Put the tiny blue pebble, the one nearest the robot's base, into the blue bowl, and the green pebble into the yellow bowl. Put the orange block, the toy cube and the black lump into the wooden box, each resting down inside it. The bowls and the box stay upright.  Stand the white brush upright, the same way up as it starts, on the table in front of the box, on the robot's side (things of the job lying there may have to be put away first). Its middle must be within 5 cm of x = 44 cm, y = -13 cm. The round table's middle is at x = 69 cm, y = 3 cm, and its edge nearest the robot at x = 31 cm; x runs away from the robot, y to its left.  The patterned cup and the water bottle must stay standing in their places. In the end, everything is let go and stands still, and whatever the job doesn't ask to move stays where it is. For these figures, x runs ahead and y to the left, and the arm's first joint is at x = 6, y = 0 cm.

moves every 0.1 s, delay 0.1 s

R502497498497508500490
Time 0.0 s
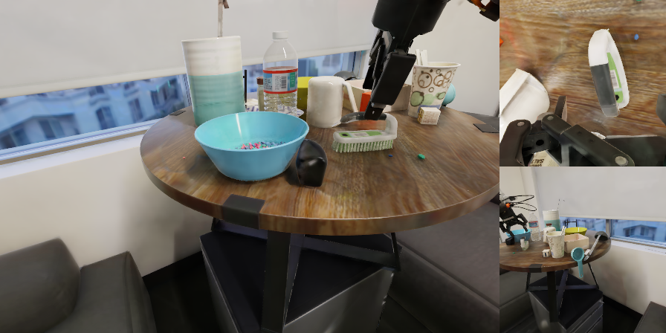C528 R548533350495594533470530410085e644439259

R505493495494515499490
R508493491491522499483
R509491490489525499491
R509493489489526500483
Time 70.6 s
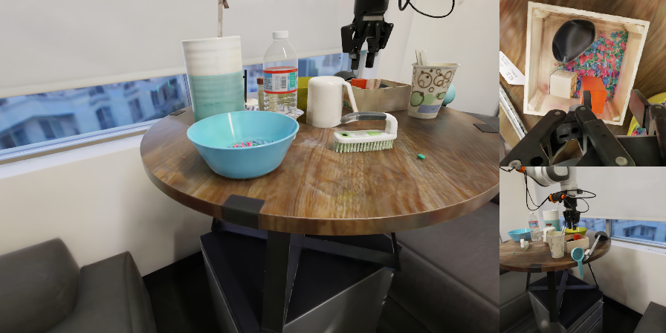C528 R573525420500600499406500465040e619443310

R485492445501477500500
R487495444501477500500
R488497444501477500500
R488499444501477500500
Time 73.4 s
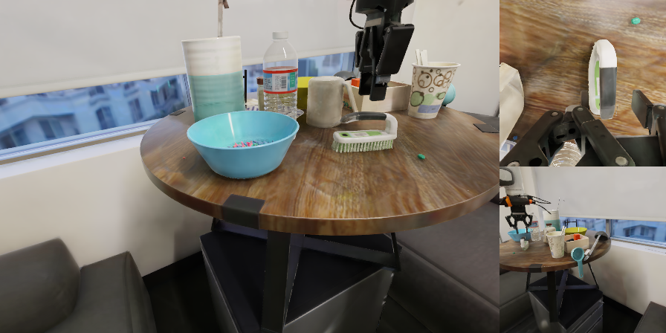C528 R550529352502600497495497400044e631436271

R499503499504499502500
R499503499504500502500
R499503499504500502500
R500503498503500501500
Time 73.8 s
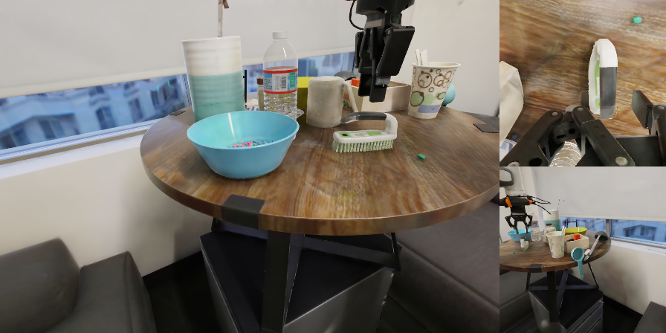C528 R550530352501600498495498400044e632436270

R500502498
hold
hold
hold
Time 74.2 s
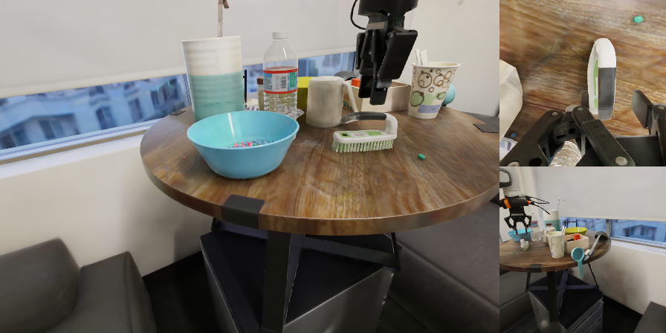C528 R550530352500600500496500400044e633437269

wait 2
R500506501
R500513501500499500500
R500518501
R500519501
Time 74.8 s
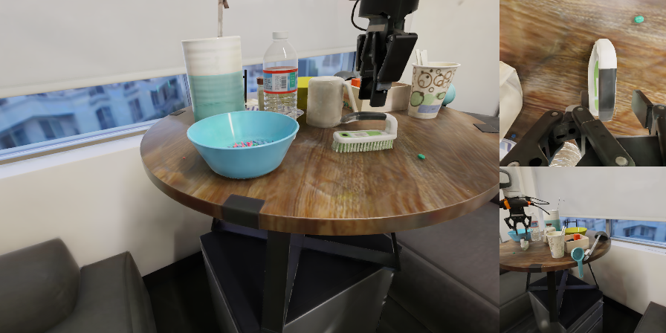C528 R550532352500600500495500400044e633437269

R499518501
R498515502
R498513502
R498513502
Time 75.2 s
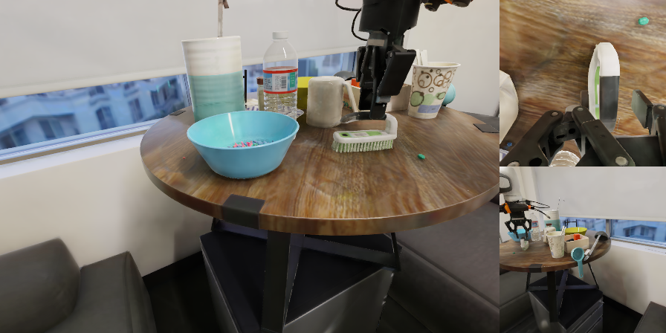C528 R551536351500600501495501400044e633437269

R498513502
R498511502
R498509502
R497507502
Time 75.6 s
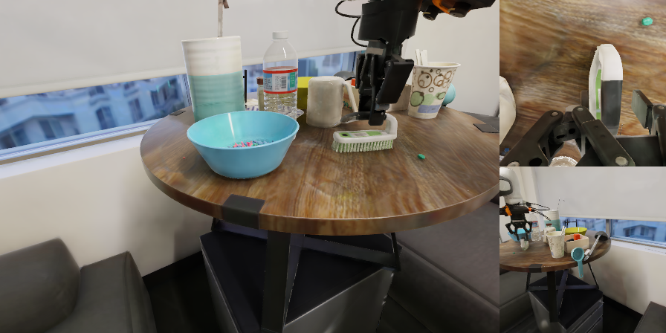C528 R551539351500600500495500400044e632436270

R497505502
R498504502
R498504502500499499460
R498503502500499499460
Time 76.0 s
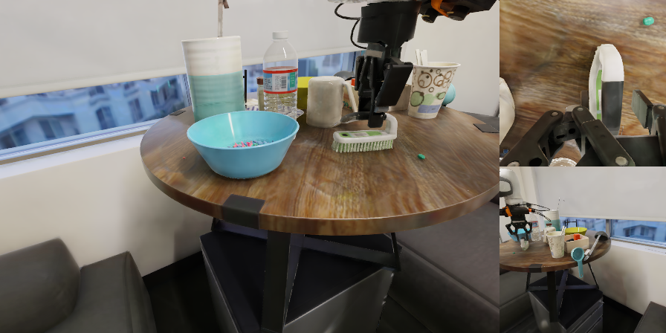C528 R551539351500600500495500400042e632436270

R498503502500499499460
R499502502500499499469
R499500502500499499479
R499500502500500499480
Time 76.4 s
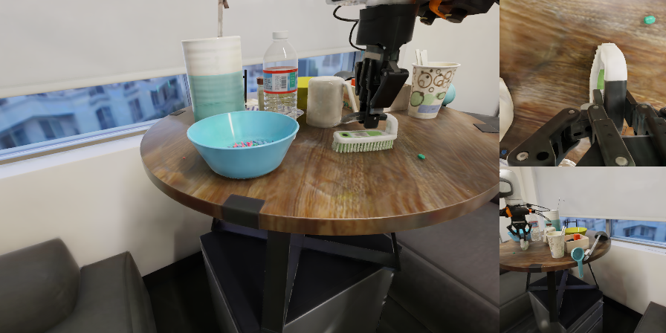C528 R550540351500600500496500400020e631436271

R500500502500500500480
R500500502499500500480
R500501501
hold
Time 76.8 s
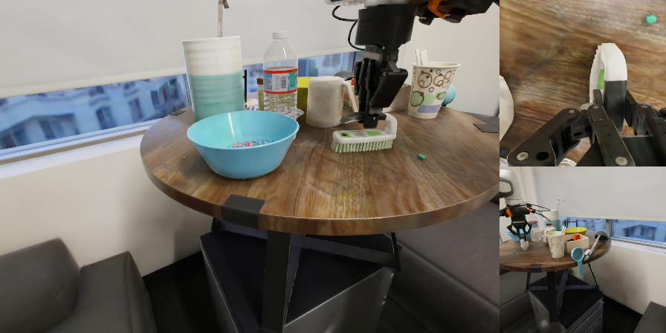C528 R550540352500600501496501400020e631436271

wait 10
R501500499
R501500498
R501491498
R501481498
R510472501500494500490
